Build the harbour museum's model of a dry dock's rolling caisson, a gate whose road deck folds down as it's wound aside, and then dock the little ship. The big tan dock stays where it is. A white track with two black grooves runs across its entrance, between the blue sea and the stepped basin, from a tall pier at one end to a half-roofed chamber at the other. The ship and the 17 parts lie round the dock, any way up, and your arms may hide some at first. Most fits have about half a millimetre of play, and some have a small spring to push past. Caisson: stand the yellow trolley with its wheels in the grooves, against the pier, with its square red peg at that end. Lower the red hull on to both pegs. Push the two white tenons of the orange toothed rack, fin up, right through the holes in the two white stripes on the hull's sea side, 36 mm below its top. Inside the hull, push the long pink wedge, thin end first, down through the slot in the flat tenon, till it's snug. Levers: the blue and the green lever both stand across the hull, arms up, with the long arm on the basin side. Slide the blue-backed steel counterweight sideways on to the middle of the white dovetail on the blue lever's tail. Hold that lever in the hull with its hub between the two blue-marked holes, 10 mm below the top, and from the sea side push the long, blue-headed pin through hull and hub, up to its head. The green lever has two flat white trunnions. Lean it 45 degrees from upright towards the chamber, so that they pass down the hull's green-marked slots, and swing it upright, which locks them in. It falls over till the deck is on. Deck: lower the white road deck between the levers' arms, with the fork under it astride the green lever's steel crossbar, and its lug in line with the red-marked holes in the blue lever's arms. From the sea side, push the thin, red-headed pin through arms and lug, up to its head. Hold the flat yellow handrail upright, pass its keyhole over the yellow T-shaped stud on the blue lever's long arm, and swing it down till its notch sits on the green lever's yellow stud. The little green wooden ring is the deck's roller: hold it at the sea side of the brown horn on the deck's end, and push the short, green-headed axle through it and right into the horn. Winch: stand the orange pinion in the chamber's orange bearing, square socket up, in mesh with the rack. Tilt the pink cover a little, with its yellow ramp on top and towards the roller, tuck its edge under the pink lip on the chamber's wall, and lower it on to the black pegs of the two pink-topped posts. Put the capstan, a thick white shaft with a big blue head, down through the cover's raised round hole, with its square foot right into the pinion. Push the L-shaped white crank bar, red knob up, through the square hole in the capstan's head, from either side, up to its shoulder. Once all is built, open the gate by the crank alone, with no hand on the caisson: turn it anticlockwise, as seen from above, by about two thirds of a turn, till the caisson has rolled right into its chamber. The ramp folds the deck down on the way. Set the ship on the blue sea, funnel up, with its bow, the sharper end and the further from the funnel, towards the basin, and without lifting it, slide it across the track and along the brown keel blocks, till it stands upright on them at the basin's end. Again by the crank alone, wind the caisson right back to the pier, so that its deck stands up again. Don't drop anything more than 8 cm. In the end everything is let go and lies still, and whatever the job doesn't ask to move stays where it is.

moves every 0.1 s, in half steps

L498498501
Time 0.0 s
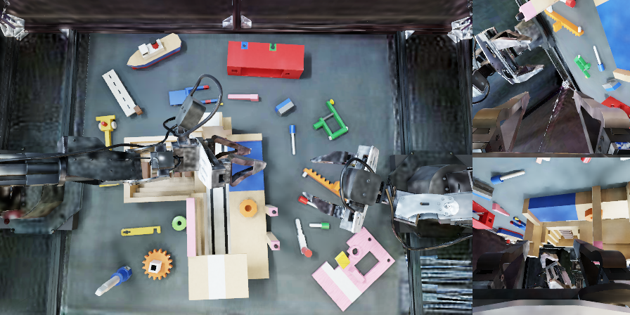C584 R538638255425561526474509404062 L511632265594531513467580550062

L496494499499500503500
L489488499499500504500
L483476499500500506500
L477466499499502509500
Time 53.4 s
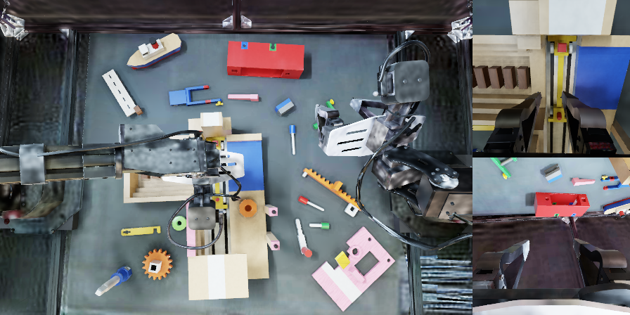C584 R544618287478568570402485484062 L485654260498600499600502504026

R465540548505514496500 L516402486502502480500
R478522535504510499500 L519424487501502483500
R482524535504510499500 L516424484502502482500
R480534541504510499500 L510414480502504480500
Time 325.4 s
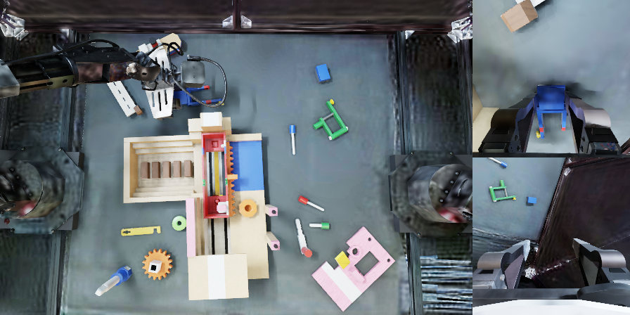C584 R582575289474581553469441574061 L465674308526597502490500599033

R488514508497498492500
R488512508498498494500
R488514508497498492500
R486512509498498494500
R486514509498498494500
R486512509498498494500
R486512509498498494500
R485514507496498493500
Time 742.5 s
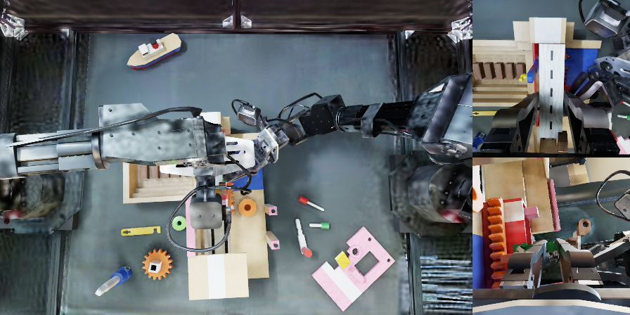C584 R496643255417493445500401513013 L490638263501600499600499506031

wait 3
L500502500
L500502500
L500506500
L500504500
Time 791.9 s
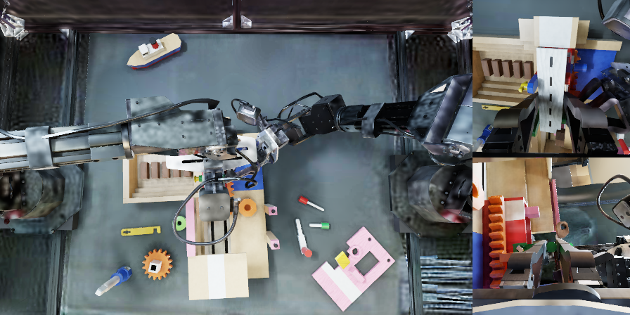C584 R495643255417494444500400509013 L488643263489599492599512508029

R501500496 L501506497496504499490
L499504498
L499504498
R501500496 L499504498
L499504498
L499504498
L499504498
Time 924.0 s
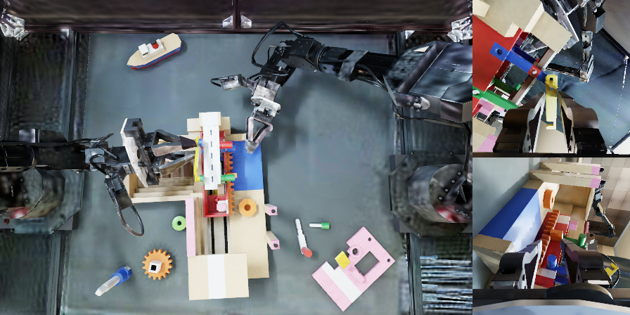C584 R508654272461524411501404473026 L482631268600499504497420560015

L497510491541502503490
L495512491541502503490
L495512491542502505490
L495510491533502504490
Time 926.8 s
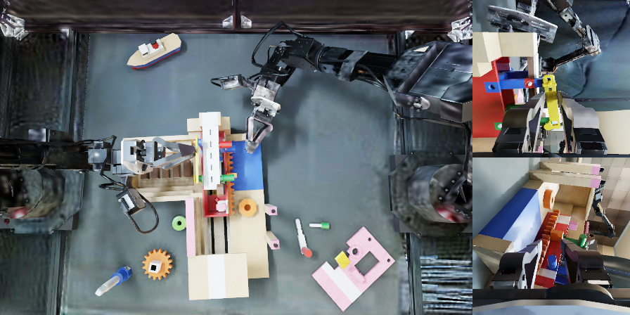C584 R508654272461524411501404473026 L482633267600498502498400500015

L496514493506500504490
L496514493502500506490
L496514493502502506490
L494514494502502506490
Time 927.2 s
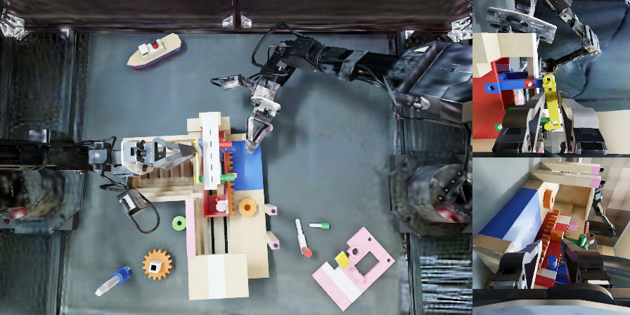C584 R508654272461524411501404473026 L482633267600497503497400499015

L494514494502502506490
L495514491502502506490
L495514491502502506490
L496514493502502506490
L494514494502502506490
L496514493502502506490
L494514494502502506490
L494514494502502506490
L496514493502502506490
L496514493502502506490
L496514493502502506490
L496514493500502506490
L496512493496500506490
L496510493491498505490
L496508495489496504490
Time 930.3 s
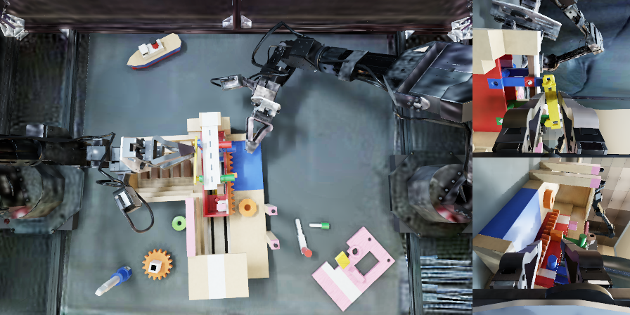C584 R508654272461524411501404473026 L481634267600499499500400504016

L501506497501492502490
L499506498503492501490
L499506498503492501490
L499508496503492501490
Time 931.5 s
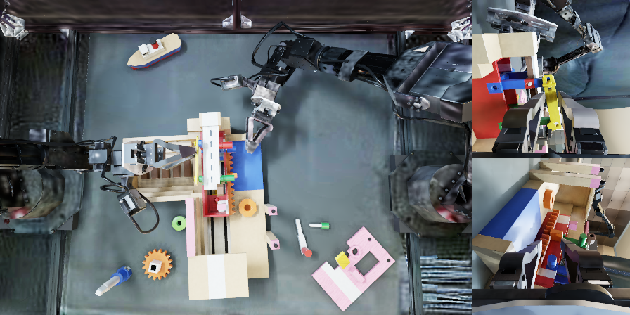C584 R508654272461524411501404473026 L482634266600498502498400496016

L495510497503508503490
L497510497503504503490
L497508499503500503490
L499508498501496504490
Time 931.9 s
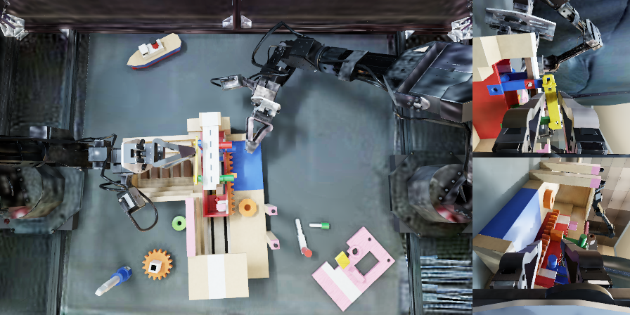C584 R508654272461524411501404473026 L482634267600498500498400492016

L499508496501494504490
L497506497
L497508497
L495506497
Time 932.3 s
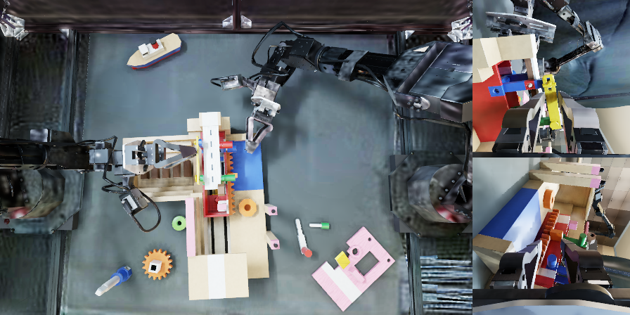C584 R508654272461524411501404473026 L482634267600499502499400491016

L494506496
L494506496
L494506496
L495506497
L495506497
L497506497
L497506497
L497506497
L497506497
L497506497
L497506497
L497506497
L497506497
L497506497
L497504497
L499504496
L499504496
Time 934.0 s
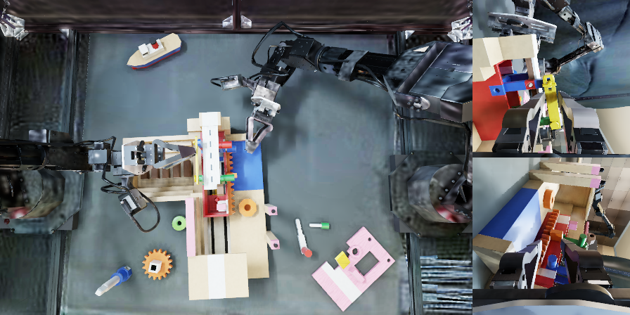C584 R508654272461524411501404473026 L481635267600499503499400491016

L499504498
L500502500498500501516
L501498502500500500516
L503498501500500500513
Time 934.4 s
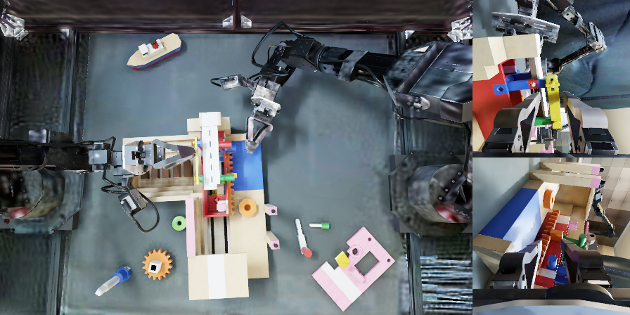C584 R508654272461524411501404473026 L481636267600501503501400492029

L503494501
L503492501
L503490501
L503490501
L503488501
L503488501
L503490501
L503488501
L503488501
L503488501
L503488501
L502490499
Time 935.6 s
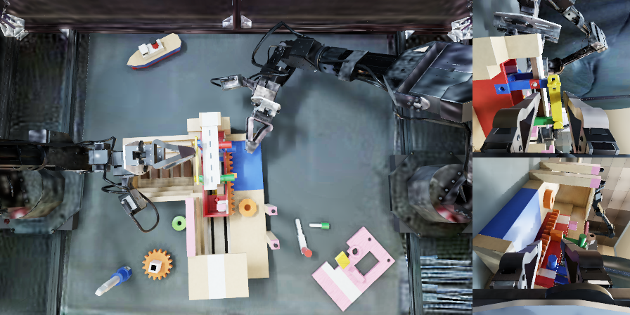C584 R508654272461524411501404473026 L481636267600502503502400492030

L502490499
L500492500
L501494502
L500496500
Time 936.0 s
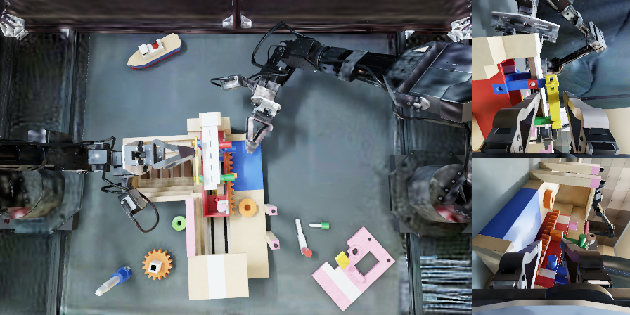C584 R508654272461524411501404473026 L481635267600501503501400492030

L501496502
L502496499
hold
hold
L501496502
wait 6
R494498500498500501474
R487500500498500501474
R483500499498500501487
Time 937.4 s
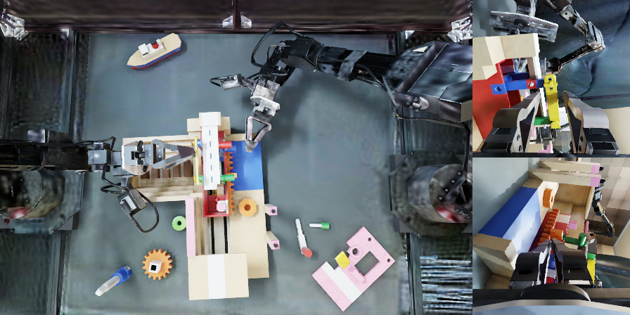C584 R507654273461524411501403474000 L481635267600500503501400492030

R479500501
R480498496
R482500496
R488498496
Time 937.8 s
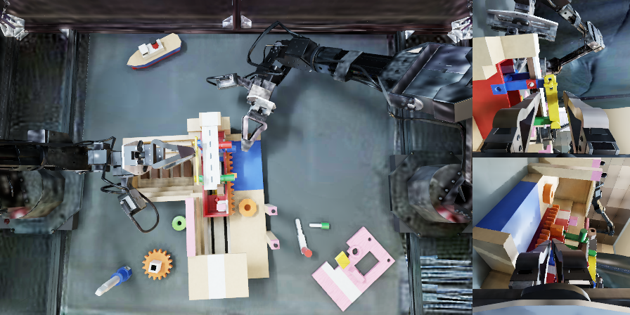C584 R505654273461523411501403474000 L481635267600500503501400492030

R492500496
R493500498
R493500498
R493500498
R493498498
R493498498
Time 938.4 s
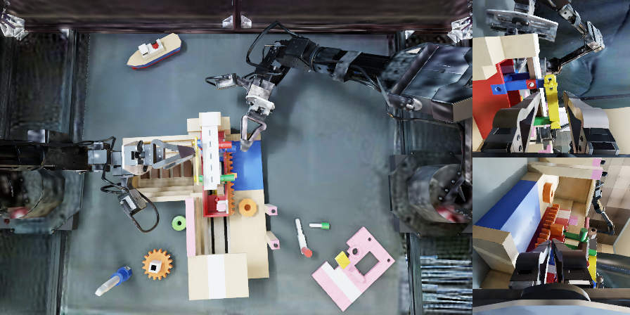C584 R505654273461523411501403474000 L481635267600500503501400492030

R495500497
R497500497
R497500497
R497500497
R497498497
R497500497
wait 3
R496500499
R494500500
R492500501
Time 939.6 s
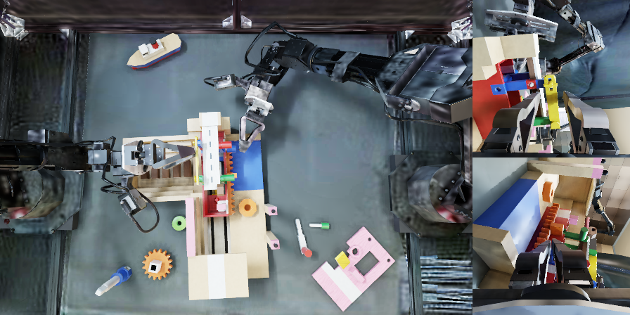C584 R504654273461523411501403475000 L481635267600500503501400492030

R491498499
R491498499
R491500499
R491500499
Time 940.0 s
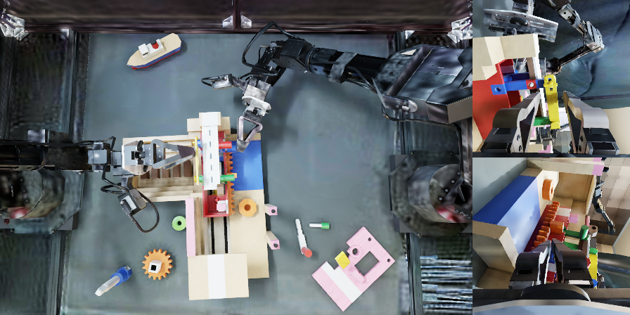C584 R503654272461523411501403475000 L481635267600500503501400492030

R491500499
R491500499
R492500501
R492500501
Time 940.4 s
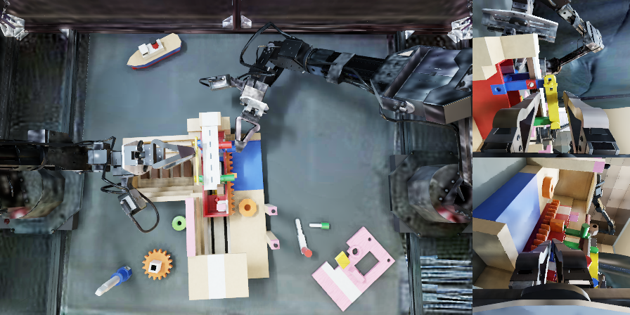C584 R501654272461523411501403475000 L481635267600500503501400492030

R492498501
R493498498
R496498499
R496498499
R496498499
R497498497
R497498497
R497498497
R497498497
R497498497
R497498497
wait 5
R496498499
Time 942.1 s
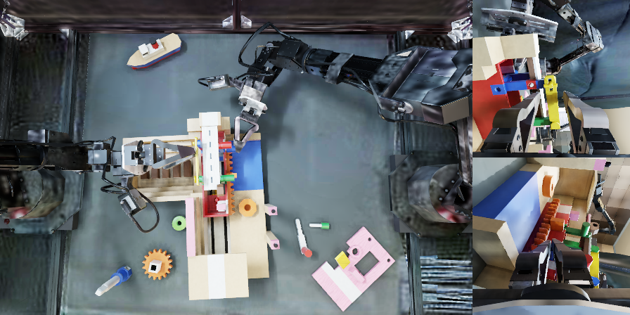C584 R501654272461523411501403475000 L481635267600500503501400492030

R494498500
R494498500
R496500499
hold
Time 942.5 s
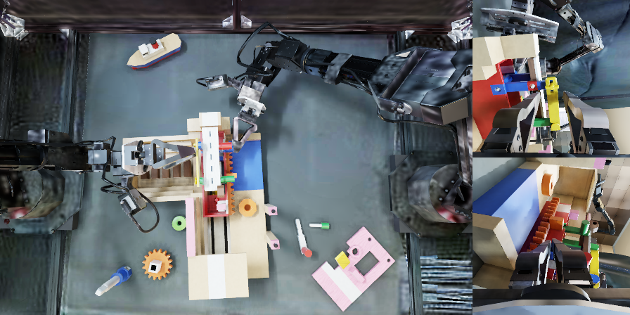C584 R500654272461523411501403474000 L481635267600500503501400492030

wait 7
R496500499
R496500499
R494500502
R494500500
R492500501
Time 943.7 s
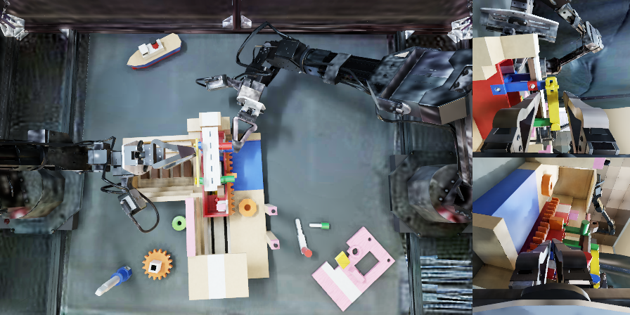C584 R500654272462523410501403475000 L481635267600500503501400492030

R492500501
R494500500
R492500501
R492500501
R494500500
R492502501
R492502501
R492502501
R492500501
R492500501
R494500500
R492500501
R492500501
R494500500
R494500500
R492500501
R491500499
R489500499
R491500499
R491500499
R491500499
R490500501
R491500499
R491500499
R489500499
R491502499
R490500501
R491502499
R490500501
R492502501
R489500499
R490500501
R490500501
R492502501
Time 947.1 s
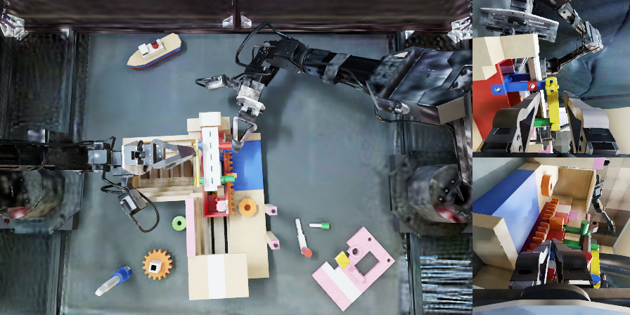C584 R500654272462523410501403475000 L481635267600500503501400492030

R503500501503502501530 L487500500500500500519
R513502500503502501530 L473500501500500500518
R523502501503502501522 L462500500502500499510
R536498501 L459500503503498501500
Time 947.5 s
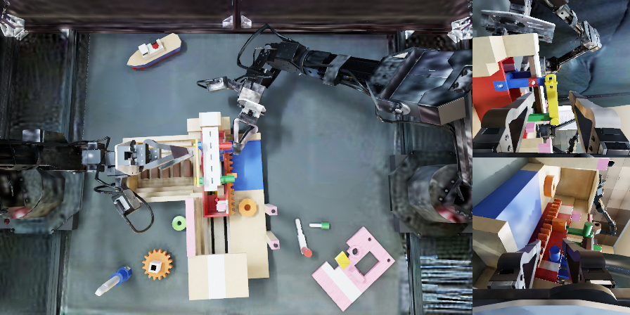C584 R501655271462523411501403475029 L478635266600500502500400492048

R541492503504502492500 L475502506510494505500
R544490504506502485500 L489502510515492508500
R548488505509502476500 L501504508521494512500
R553488501511504469500 L505504503523498513500
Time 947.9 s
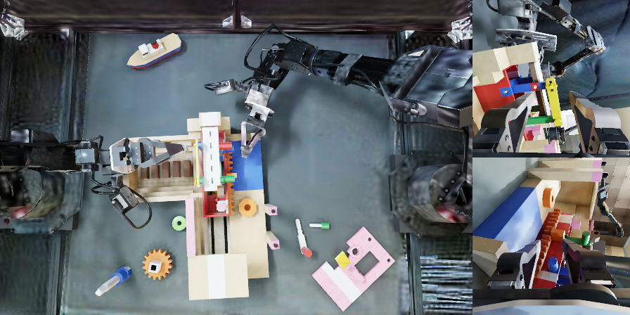C584 R505655270464528411494404472030 L476635269600503507504401484048

R558492504513504464500 L506502498524504515500
R561494507515506463500 L506498498526506514500
R569500517516506461500 L504496499528506514500
R574504526518508460500 L503496501528506514500
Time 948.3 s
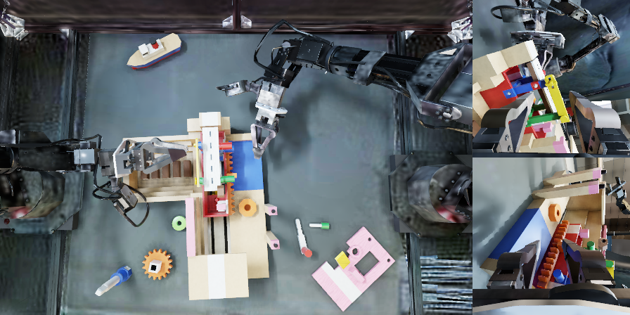C584 R514654270471544415470412464030 L477635267599512504513407466048

R577510529523508461500 L499498504528506514500
R578512526523506463500 L496498508530506515500
R573516509526502464500 L493498511530504515500
R569518498528500465500 L492496513532504514500
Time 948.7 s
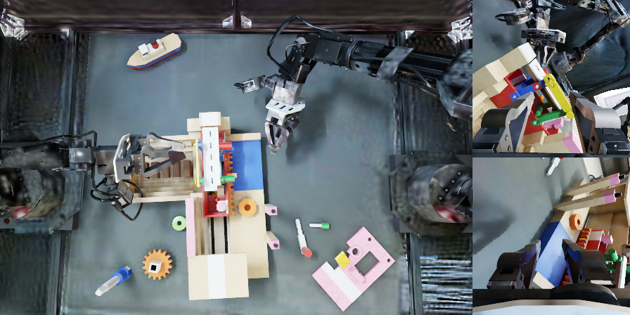C584 R523655273478559422453424455030 L476635267598519503519414452048

R563518475533496468500 L496490520534502514500
R560516452535490471500 L501480529537500511500
R555514444535486478500 L517460537535498505500
R552516447533488480500 L531444542534496499500
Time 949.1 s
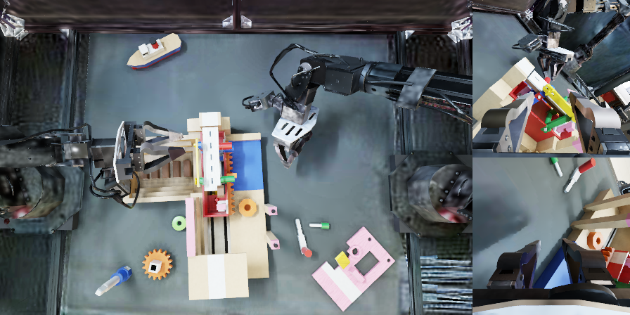C584 R532658265494578437444445438030 L476631271597524508523430433048

R544514462527490485500 L532446538527496497500
R544514468524492490500 L536442532521494493500
R547514471527492491500 L542436530516494490500
R549514469528490490500 L547428528515494489500
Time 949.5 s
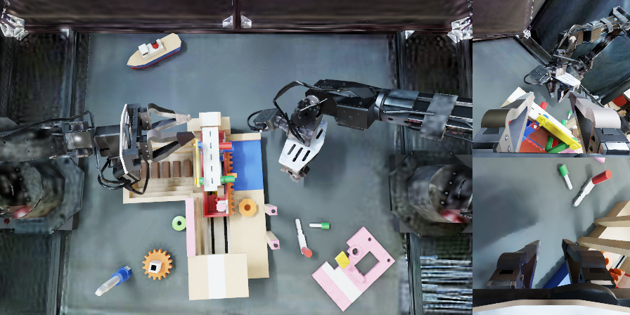C584 R537659258500587450446458427030 L482621277597520514524437426048

R537510479518492492500 L535450516510496492500
R539512483519492494500 L535448509508498491500
R544514485522494497500 L540436508507498489500
R546514480527492497500 L547424509509498489500
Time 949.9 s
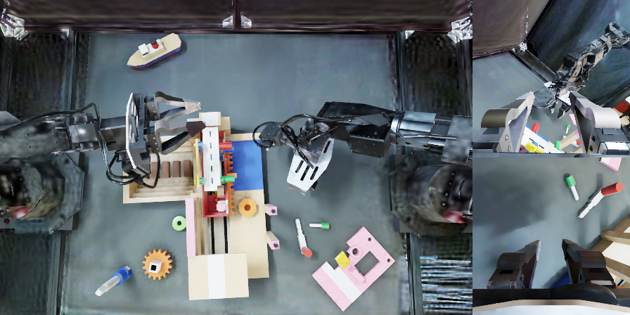C584 R541659253503592461449468420030 L488611280598514517522440423048

R535512486518492496500 L535446505508498491500
R537512490520492497500 L534444501506498492500
R541514490523492501500 L541436497505500490500
R546514485527490504500 L547424495505500490500
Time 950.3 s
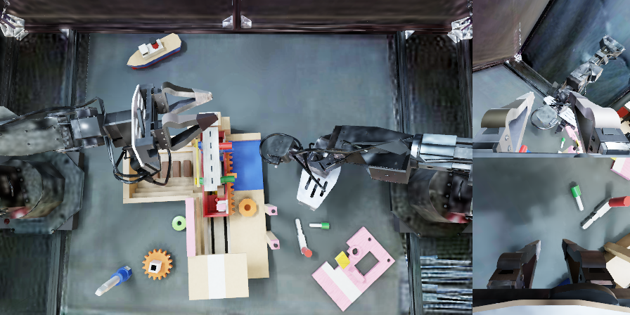C584 R544660250503596471453476415030 L493603280598509519520441422048

R546514485527488504500 L551424483501502491500
R544514487527486506500 L554432471497504492500
R541516490526486508500 L555436463496506495500
R539516489522484509500 L555454450492510501500
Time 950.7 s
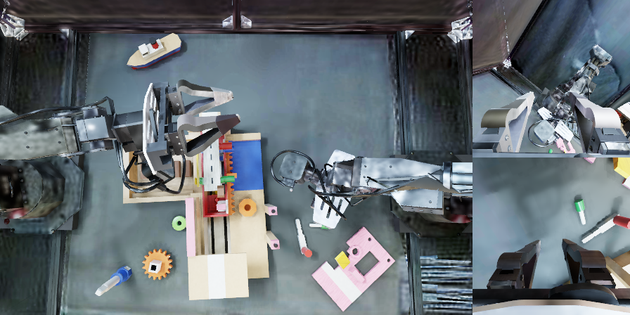C584 R549660245497599487463487408030 L502591275599505516516439422048

R535516490520484508500 L550470443489510504500
R531514492517486507500 L544480443487510504500
R526514496515488506500 L536484450489508504500
R525516498512488504500 L524494465490506508500
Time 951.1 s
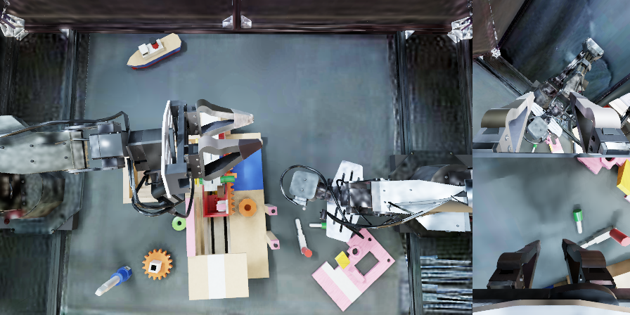C584 R552660241490599494471491405030 L508589266599510510515435426048

R523516499511488503500 L516506473493504511500
R521516499509490501500 L514508478495502510500
R519516500509492501500 L512508479494502508500
R518514504509494501500 L511504482496502506500
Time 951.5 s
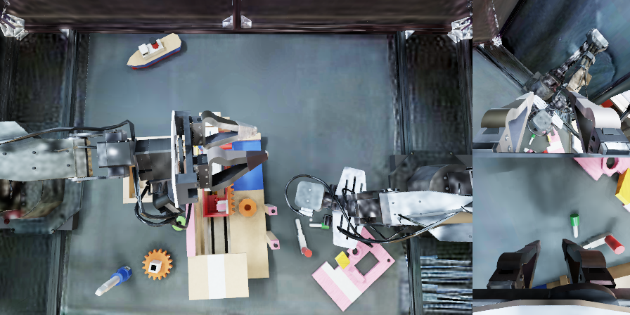C584 R553660239487599496477493403030 L509591263598517509518433428048

R518514504506494500500 L509502484497502505500
R518514504506492500500 L509502484497502505500
R518516504508494499500 L509504482497502505500
R517516507508494497500 L508500487497502505500
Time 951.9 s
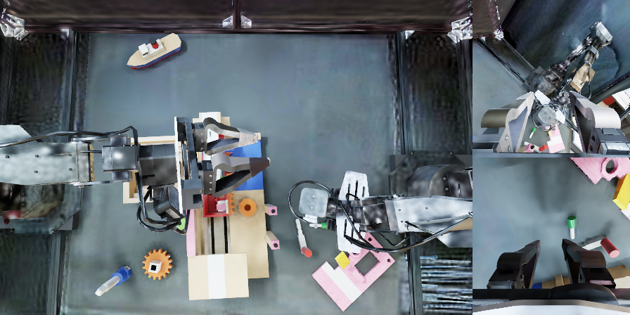C584 R553660237484599497482494402030 L510594261597522508521432429048

R516516511505498496500 L508496491
R515516514505500496500 L507490496
R513516515505500496500 L507490496
R513516515504500494500 L506490494
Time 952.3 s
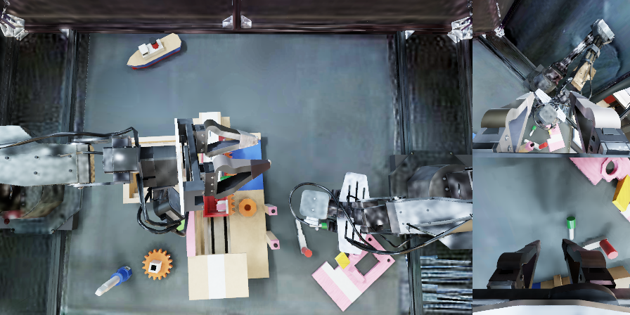C584 R553660237483599498482495402030 L510594261597523508522432430048

R513514515504500494500 L506490494
R515516514504500494500 L505490496
R513514515504500494500 L505490496
R513514515504500494500 L506490494
R515514514504500494500 L506490494
R513514515504500494500 L506490494
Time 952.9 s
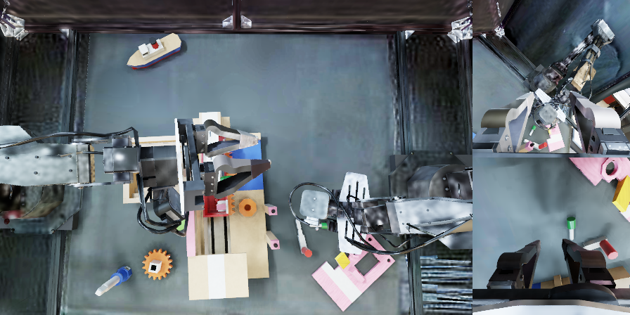C584 R554660237483599498482495402030 L510594261597523508522432430048

R513514515505500496500 L506490494
R513514515505500496500 L506490494
R513514515504500494500 L505490496
R513514515504500494500 L506490494
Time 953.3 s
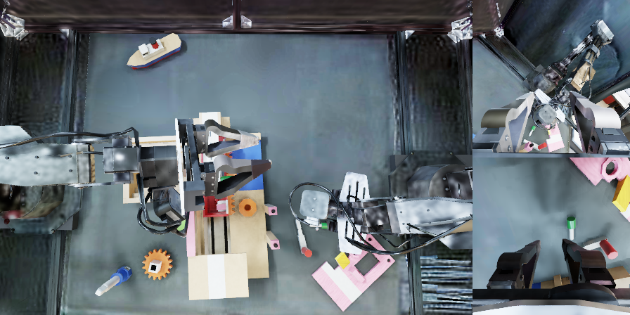C584 R553660237483599498482495402030 L510594261597523507522432430048

R513514515504500494500 L505492496
R513516515504500494500 L503492497
R511514515505500496500 L503494497
R511514515505500496500 L503494497
R513514515504500494500 L503494497
R513514515504500494500 L503494497
R513516515504500494500 L503494497
R513514515504500494500 L503494497
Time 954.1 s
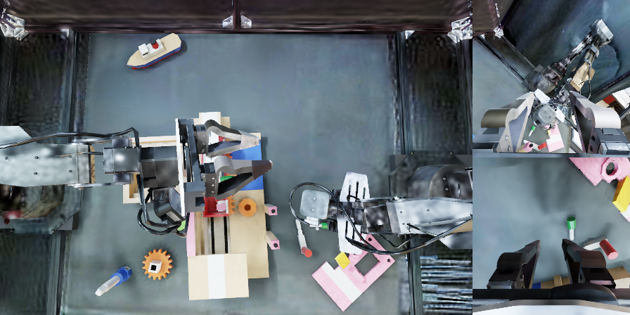C584 R554660237483599498482495402030 L510593260597523507521432430048

R513514515504500494500 L504496499
R513514515504500494500 L502496499
R511514513
R511514515505500496500
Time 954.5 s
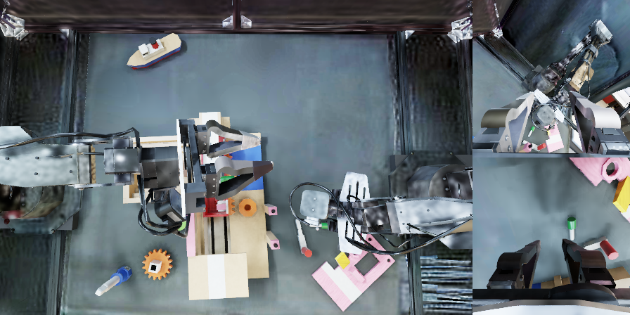C584 R554660237484599498483495402030 L511593260597523507521432429048

R512514511
R511514509
R515514493504488501500 L494528500499498515500
R515514476507476508500 L488556502498496530500
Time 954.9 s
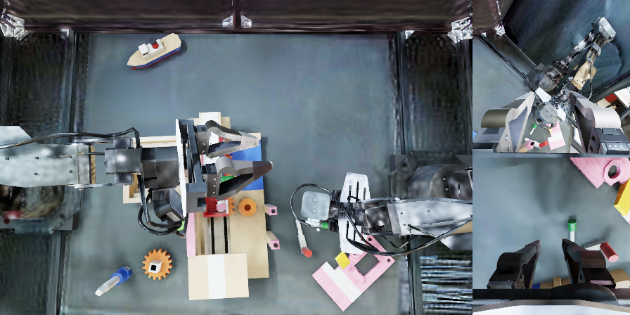C584 R554661236482598498486496401030 L510596260596528507525433430048

R516512467508470510500 L480576503501496540500
R516512467508470510500 L473582503506496542500
R514514474507476508500 L466574499514500542500
R514516478506478506500 L460568492518504540500
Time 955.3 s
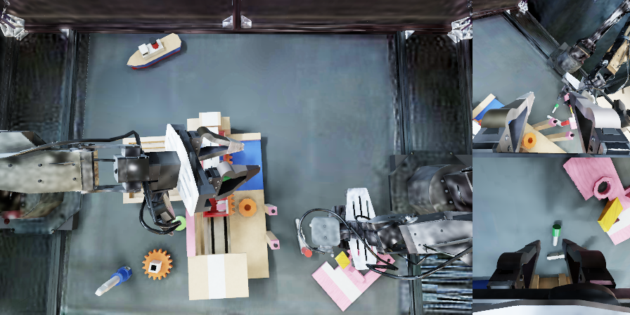C584 R556662229476597497504498400030 L506609260586550510541444428048

R510522486506484504500 L453556486521510537500
R508528493505488503500 L447548482523514537500
R506530500504494501500 L439540481525518536500
R506530504 L430538479524518534500
